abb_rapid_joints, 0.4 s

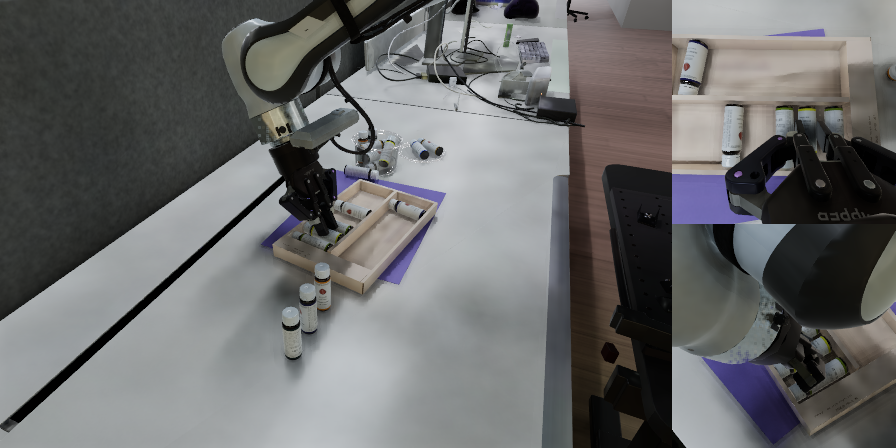R joints 3 68 3 -59 5 100 16, 634 84 38, -45 10 -89, 21 98 0, 22. Camera 371 687 478, 31 -77 -55, -93 -37 0
MoveAbsJ [3.0,67.9,2.7,-59.5,5.3,100.3,16.2], vmax, fine, tool0;
g_MoveTo 21.5;

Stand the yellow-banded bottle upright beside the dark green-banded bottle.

MoveAbsJ [2.0,66.6,2.4,-61.7,4.9,101.1,14.8], vmax, fine, tool0;
g_MoveTo 29.2;
